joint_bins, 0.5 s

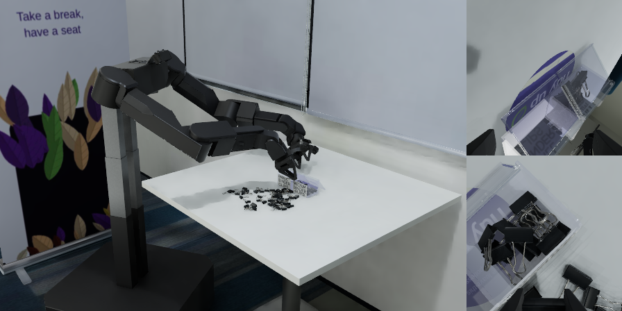R joints -63 2 78 -58 -73 -38 46, 609 52 81, 49 22 -84, 27 -96 -9, 23. L joints 45 -29 -29 49 113 35 -58, 598 263 58, 40 -72 -56, 62 -24 75, 60. Camera 987 -1670 802, -32 88 -34, 94 34 0

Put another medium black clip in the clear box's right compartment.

132 119 123 138 128 126 117 50 128 128 128 128 128 128 128 154
